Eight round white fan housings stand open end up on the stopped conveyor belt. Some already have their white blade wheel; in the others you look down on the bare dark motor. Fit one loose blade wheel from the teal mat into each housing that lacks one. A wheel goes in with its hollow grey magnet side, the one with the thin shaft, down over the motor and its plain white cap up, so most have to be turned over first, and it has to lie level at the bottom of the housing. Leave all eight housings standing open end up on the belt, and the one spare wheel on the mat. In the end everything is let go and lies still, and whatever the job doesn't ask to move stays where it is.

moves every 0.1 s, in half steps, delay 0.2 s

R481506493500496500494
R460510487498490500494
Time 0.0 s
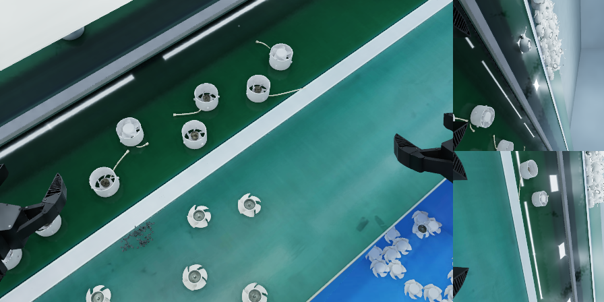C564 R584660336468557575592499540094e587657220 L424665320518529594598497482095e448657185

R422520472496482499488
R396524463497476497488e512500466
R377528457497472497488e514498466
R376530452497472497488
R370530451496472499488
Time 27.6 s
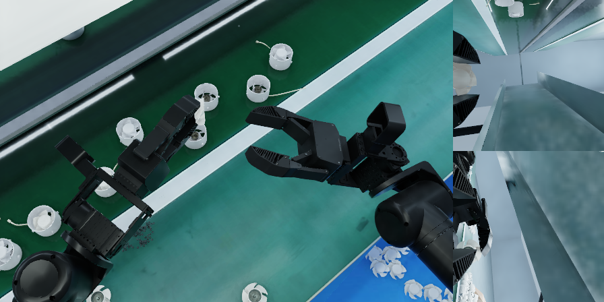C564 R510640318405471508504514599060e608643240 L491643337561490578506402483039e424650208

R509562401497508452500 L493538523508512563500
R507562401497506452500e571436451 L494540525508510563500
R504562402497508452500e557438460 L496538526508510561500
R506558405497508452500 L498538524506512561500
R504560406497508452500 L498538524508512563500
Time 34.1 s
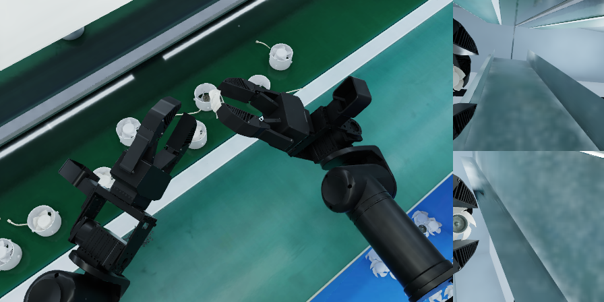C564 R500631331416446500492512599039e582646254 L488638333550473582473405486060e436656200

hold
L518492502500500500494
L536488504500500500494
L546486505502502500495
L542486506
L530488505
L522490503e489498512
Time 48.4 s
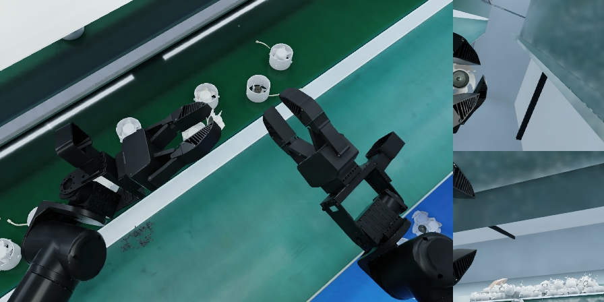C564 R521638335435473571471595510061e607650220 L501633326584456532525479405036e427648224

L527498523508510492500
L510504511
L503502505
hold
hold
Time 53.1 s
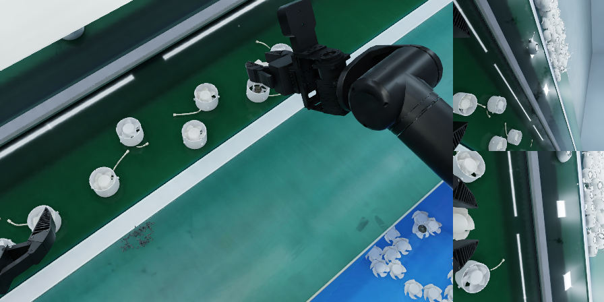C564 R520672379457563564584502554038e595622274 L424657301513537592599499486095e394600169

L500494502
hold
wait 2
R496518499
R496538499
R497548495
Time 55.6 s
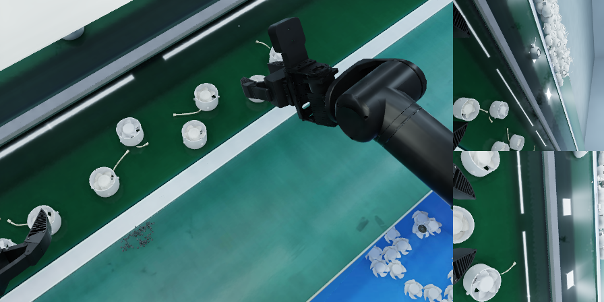C564 R520679378458564565584500554063e595624272 L423656301511538592599500488095e395601168

R578452424520498513510
R578470424516498510500
R565472433514500510500e578500414
R542476452508500508500e550500438
R528484468505500505500
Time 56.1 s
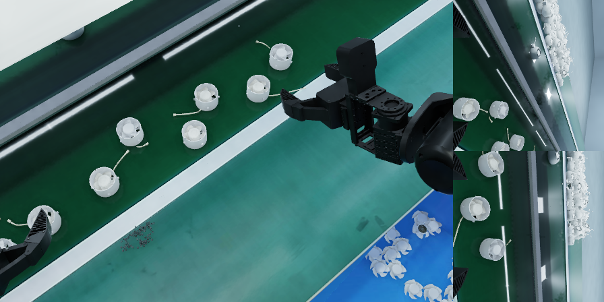C564 R539664363453548574584499554095e621624255 L423656301511538592599500488095e395601168

R513488487
R505500495
hold
hold
hold
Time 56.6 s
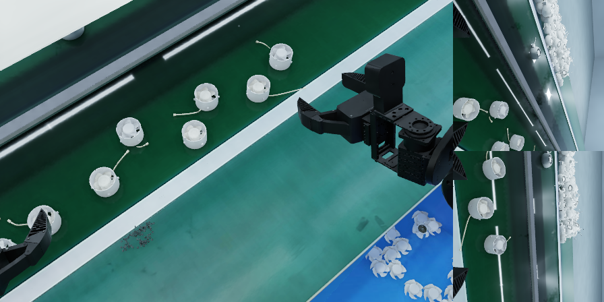C564 R544661358452544576584500554095e627623247 L423656301511538592599500488095e395601168

hold
hold
hold
hold
hold
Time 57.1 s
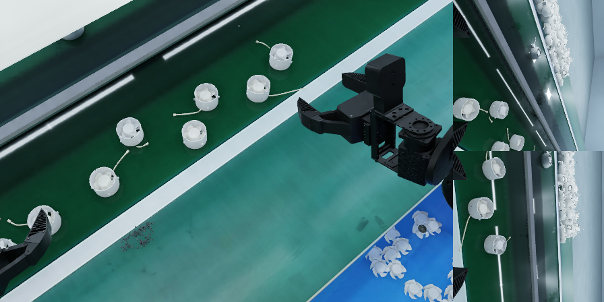C564 R544661358452544576584500554095e628623247 L423656301511538592599500488095e395601168

hold
hold
hold
hold
hold
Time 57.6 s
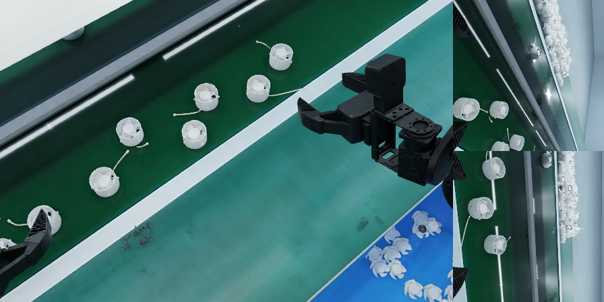C564 R544661358452544576584500554095e628623247 L423656301511538592599500488095e395601168

done
